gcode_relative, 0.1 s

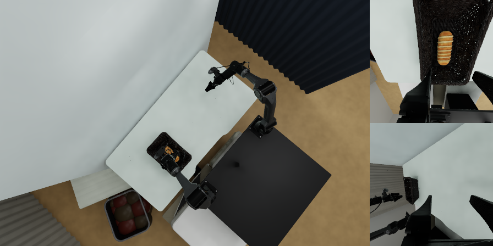R 443 -264 201, 19 69 -69, -5 -70 -71, 90. L 322 281 183, 0 1 -100, -1 -100 -1, 90. Camera 305 151 1414, 9 -9 -99, -75 -66 0

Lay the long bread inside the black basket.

T2 G91 G1 X-13.9 Y0.8 Z4.8 A0.0 B0.3 C-0.2 S89.9
